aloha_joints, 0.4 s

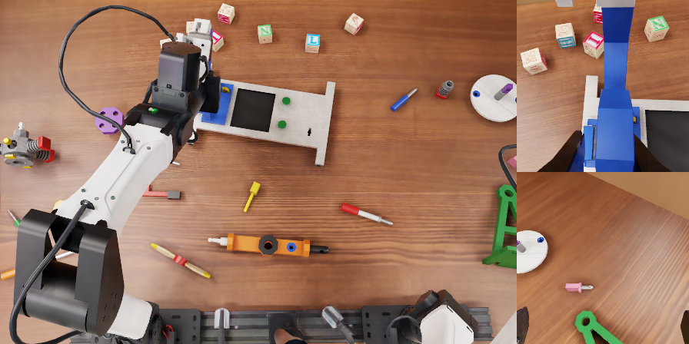R joints -49 55 48 -31 0 0, 208 -483 236, 52 -59 -61, -75 -66 0, 95. L joints -15 96 64 -10 -5 -3, 456 146 153, 73 -11 -67, -17 -99 -2, 25. Camera 37 35 886, 30 0 -95, -1 -100 -1
[-0.270, 1.684, 1.115, -0.176, -0.092, -0.054, 0.26, -0.852, 0.956, 0.844, -0.548, -0.005, 0.003, 1.00]

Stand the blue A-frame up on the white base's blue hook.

[-0.280, 1.681, 1.093, -0.206, -0.065, -0.063, 0.27, -0.852, 0.956, 0.844, -0.548, -0.005, 0.003, 1.00]
